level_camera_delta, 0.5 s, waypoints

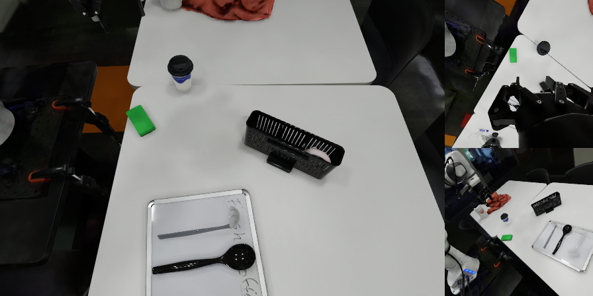R -196 307 436, 2 100 2, 82 -3 57, 72. Camera 666, -1 89 45, 100 1 0

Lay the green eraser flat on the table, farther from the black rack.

R499497498498501502499
